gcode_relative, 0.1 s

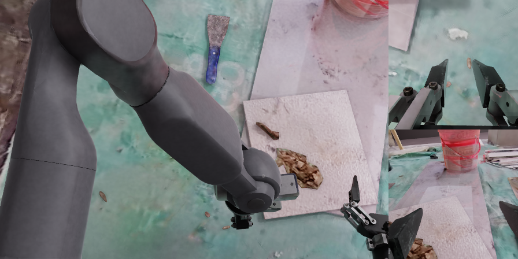R 417 -216 193, 95 14 -26, 15 -99 0, 88. L 300 28 55, 1 -1 -100, -92 -38 0, 29. Camera 93 59 1028, 36 11 -93, 30 -96 0

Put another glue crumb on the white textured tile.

T2 G91 G1 X-2.6 Y2.0 Z-1.5 A0.2 B0.0 C0.9 S29.4
